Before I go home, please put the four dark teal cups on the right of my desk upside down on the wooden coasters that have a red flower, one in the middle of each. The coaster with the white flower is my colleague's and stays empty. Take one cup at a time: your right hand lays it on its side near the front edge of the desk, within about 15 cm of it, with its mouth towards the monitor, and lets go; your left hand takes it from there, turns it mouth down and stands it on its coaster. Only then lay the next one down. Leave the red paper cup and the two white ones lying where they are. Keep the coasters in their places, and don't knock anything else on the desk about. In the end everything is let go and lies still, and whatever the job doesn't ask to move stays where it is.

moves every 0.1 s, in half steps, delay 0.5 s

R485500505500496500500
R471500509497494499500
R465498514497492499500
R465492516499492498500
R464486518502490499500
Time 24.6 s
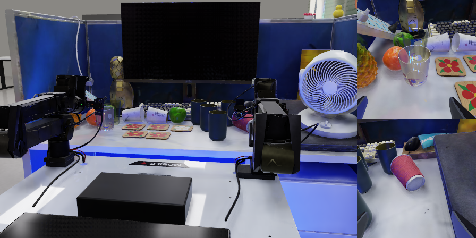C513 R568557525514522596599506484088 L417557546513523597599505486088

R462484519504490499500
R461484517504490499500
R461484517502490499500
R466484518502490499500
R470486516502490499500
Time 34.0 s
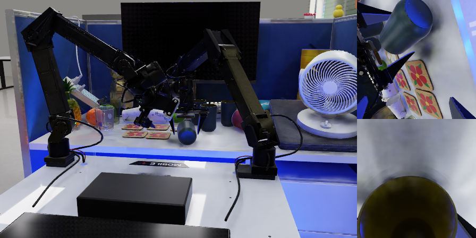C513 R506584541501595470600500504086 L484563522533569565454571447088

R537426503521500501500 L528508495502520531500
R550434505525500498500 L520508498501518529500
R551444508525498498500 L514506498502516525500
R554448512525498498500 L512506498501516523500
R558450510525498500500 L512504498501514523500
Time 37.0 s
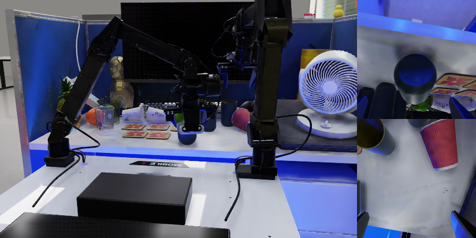C513 R554540548497593537600501507087 L508570520500583556400503495088

R501498504 L495496504
L496498501
L498498501
hold
hold
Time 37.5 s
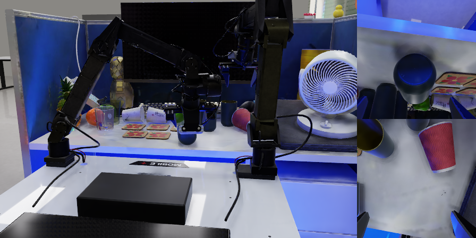C513 R555540548496592539600501507087 L508570520498583556400500496088

L500512513
L498524526
L498534532
L500536534
L502538531
L501540529500500500500
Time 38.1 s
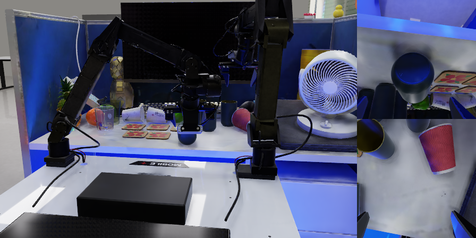C513 R555540548496592540600501507087 L507570521498582557400499497088

L501538527
L501538527
L501528521499498498500
L501522516
L502516508500500500466
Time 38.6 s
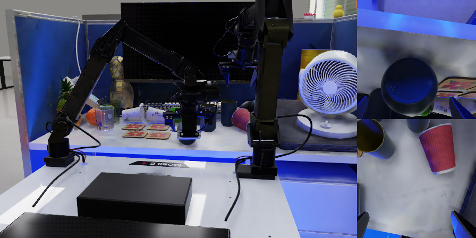C513 R555540548496592540600501507087 L506577528497582557400500496088

L503512503500500500466
L500508500500500500478
L500506500500500500488
L500506500500500500488
L500506500498500501488
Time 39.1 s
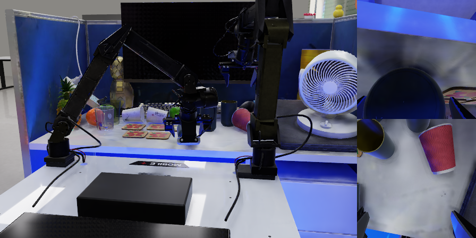C513 R555540548496592540600501507087 L506583533497582557400500495076

L500492500
L498478501
L494464502498494492490
L494454502497486484490
L493448504496476474490
L490452503492470469490
L490452503493472471490
L490454503494476475490
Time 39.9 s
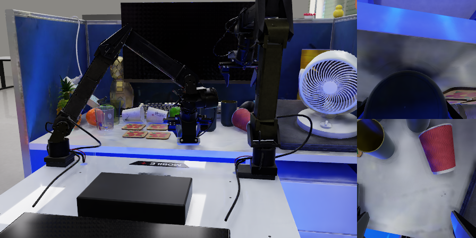C513 R555540548496592540600501507087 L506582533496582557400499495067

L494472500496486487490
L496484501498494492490
L500494500
L502492499
L502492499
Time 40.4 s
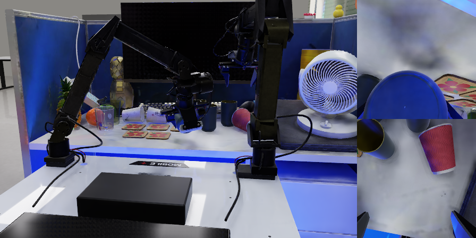C513 R555540548496592540600501507087 L504572534502584554404516478067

L502492499
L502492499
L502496499
hold
hold
L493488504502492493490
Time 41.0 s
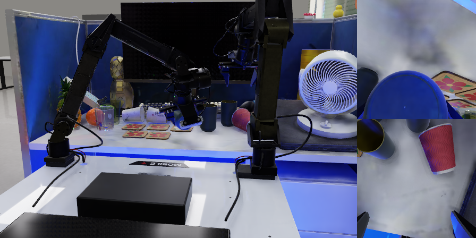C513 R555540548496592540600501507087 L503570534503585553405520474067

L485478511502484487490
L477476520501476479490
L473482526502470474490
L471488526503468470490
L473490528502468468490
L474492530502468468490
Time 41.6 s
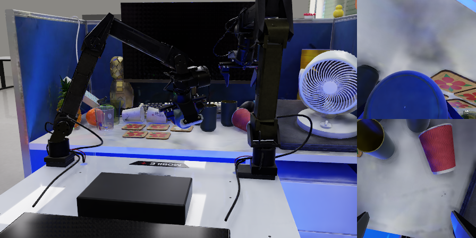C513 R555540548496592540600501507087 L503567535505585553408524470067

L476494531502468468490
L476496529502468468490
L476494531504466467490
L476494531504466467490
L477496533504466467490
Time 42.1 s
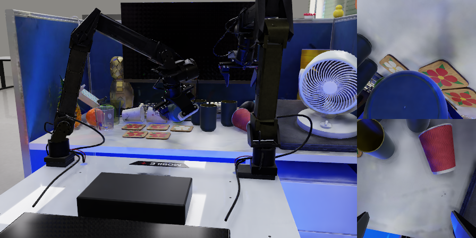C513 R555540548496592540600501507087 L495564541510582557425544450067

L475496533504466467490
L475496533504466467490
L475496533504468467490
L476496535504468467490
L478496535504466467490
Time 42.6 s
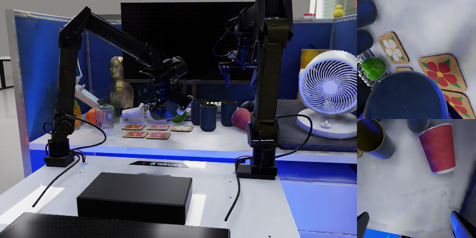C513 R555540548496592540600501507087 L489563547514578561450558436067

L479498532504466467490
L477498533504468467490
L474496536504466467490
L476496535506466467490
L475496533506466467490
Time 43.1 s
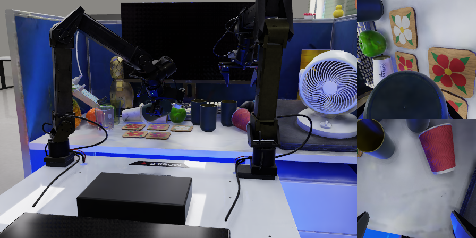C513 R555540548496592540600501507087 L482563554515573566483568429067

R490508508504500501500 L474496536506466467490
R480516515511498501500 L475496538506466467490
R472522524518498503500 L474496536506466467490
R471522528524498503500 L474496536504466467490
R471522533527496504500 L472496537506466467490
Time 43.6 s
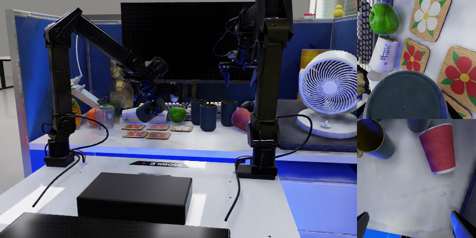C513 R555540548496592540600501507087 L476563562514568572521569431067

R471518533527496504500 L474498536506466467490
R469518533528498503500 L473500534504466467490
R469518533528498503500 L474498536504466467490
R471516535528498503500 L472502537505466469490
R473514534528498503500 L471504535505466469490
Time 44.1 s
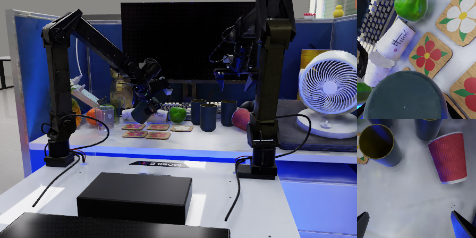C513 R549546552492586551599502511087 L469563570511563577554561442067

R475512532528498503500 L471506535505466469490
R478510528528498503500 L472504537506466468490
R479506526529498505500 L474504536506466467490
R481506525529498505500 L472504537506466467490
R483504525529498505500 L475506533504466467490
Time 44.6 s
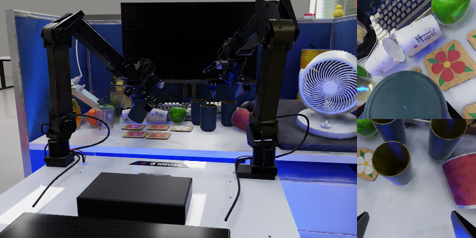C513 R541552558488575566599503516087 L462563577505559580580545461067

R484504522528498503500 L477504533506466468490
R485500520528498503500 L480504530506466468490
R487500519528496503500 L480506530506464468490
R489498518530496503500 L483508525505470471490
R489496516528496503500 L486510521505474477490
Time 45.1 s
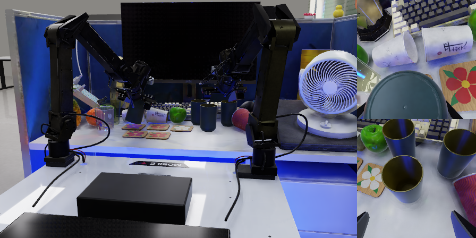C513 R537556562483561577598503519087 L456564583499558582595527483067

R491490511520498504500 L492506515504484486490
R493490511518498503500 L495508510504492494490
R492496509515498501500 L495510510
R494500506511498501500 L494510508
R495494504507498502500 L496512506
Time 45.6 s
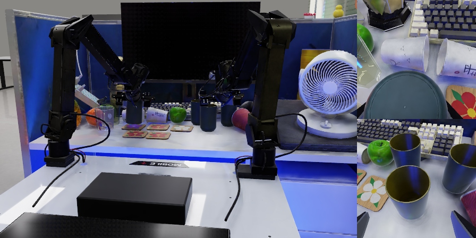C513 R534559565480545587598501522087 L452566589492557582600505507067

R497494503 L497514505
R496498501 L497516505
L497514505
L499508504
L499504503
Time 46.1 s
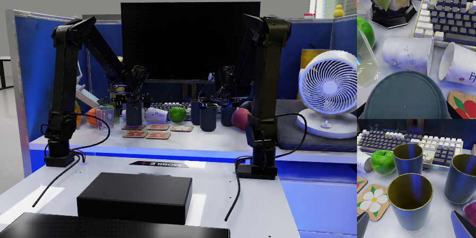C513 R533559566478535591597500524087 L451568590490556582599500512067

L499502503
L499502503
hold
hold
hold
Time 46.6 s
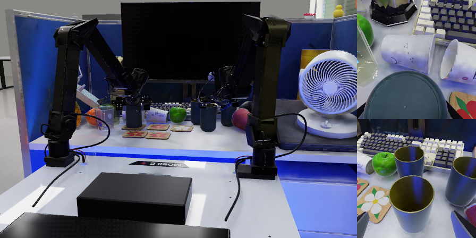C513 R532558567477534591597500524087 L451571590490556582599500512067

hold
hold
hold
R498512513 L500500500500500500515
R494524527 L500498500500500500515
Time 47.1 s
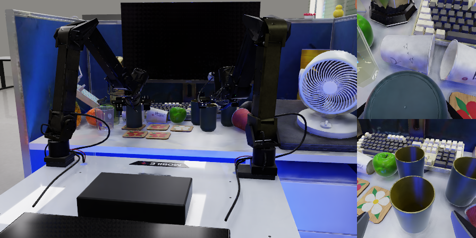C513 R532558567477534591597500524087 L451571591490556582599500512067

R492528534 L500500500498500501511
R492522539
R492522539 L501492491
R492522539 L503482484
R493520536 L503470476
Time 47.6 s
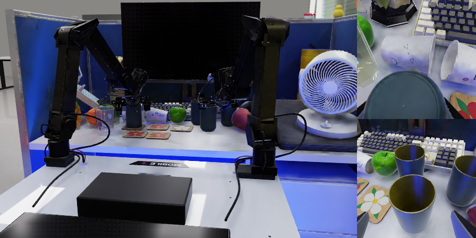C513 R532561568477535591597500524087 L451571591490556582599500512074

R493518536 L503466472
R494514527 L503464470
R498508520 L502466468
R498502513502502499467 L502466468498506507500
R501498508502502499467 L503464472498512513500
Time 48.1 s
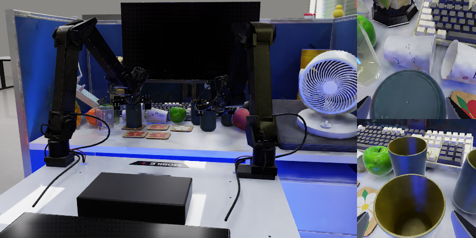C513 R530568576477535591597500524087 L451569589489556582599501512080

R499498504502500499479 L501464472499522523500
R501498504502500499487 L501464472497528530500
R501496504502500499487 L503462472497532535507
R501498502500500500487 L506464473497534535507
R501484502 L508466474497530530500
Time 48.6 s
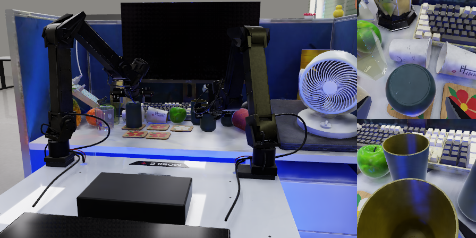C513 R528572581477535591597500524071 L452560583490556583599503510080

R503470501 L509466476497526524500
R502462499 L507480483496516514500
R501466497 L504492492497508505500
R503474497 L503500497
R502484499 L505500496
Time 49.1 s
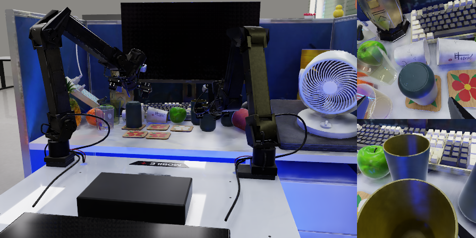C513 R528571581477535591597500524068 L452551577495554584596525489086

R502484499 L505500496
R503482497 L506500498
R503476497 L504500499
R501478497
R501484497
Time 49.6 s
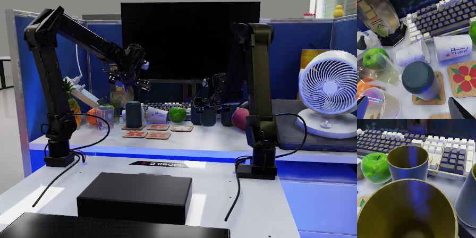C513 R528566580477535591597500524068 L452547575497555584593533482086

R502488499
R502490499
R501492502
R501492502
R501492502
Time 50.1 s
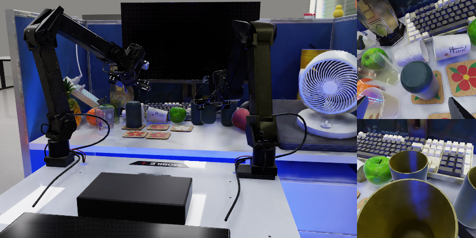C513 R529563579477535591597500524068 L453547575498555583593533480086

R501492502
R501492502
R500494500
hold
hold
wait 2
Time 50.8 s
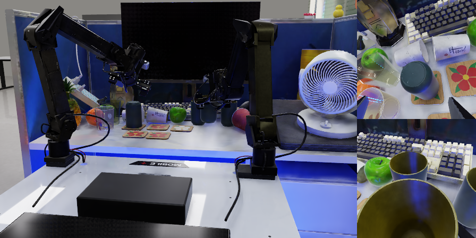C513 R529562579477535591597500524068 L453547575498555583593532480086

R501492489491502499490 L504502488500506506500
R502480480482502497490 L510506473499510511500
R498480469469504495490 L511512463498516520500
R495490459458506495490 L510516459498520526500
R490508451451506493490 L510514459499522530500
R491516446451506493490 L510514459499522530500
R490520444451506493490 L510514459497522530500
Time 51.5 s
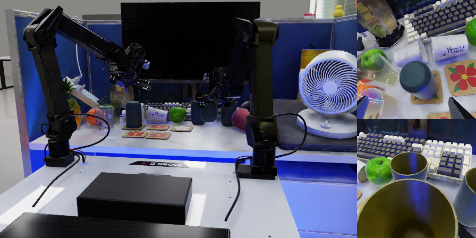C513 R529560578477537590597500524068 L454547573500555584592533478086

R491520446453508492490 L510516459497522530500
R491522446453508492490 L512516458499522530500
R489526447453508492490 L512516458499522530500
R491530446451508491490 L512514460499522528500
R490530444451506491490 L510516461499522528500
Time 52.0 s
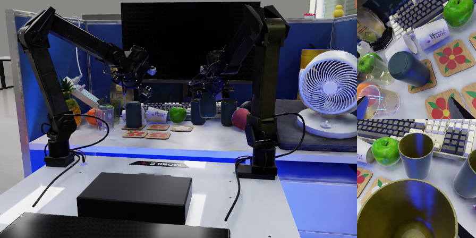C513 R526556570482563575598503521068 L458549564505556582579548462086

R491530446451506491490 L512516460499522530500
R488532445451506493490 L512516460499522530500
R488532445451506493490 L515516461499522530500
R490532444451506493490 L516516465499522530500
R490534444451506493490 L519516467499522530500
